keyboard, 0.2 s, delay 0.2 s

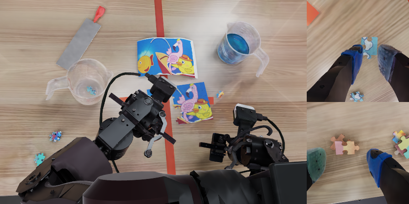R 315 832 175, 3 98 22, 99 0 -13, 39. L 112 812 228, 13 98 17, 81 -1 -58, 15. Camera 853, 16 93 32, 99 -17 0

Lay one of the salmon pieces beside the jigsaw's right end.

R> f1 L> d8 f1 w10 x2
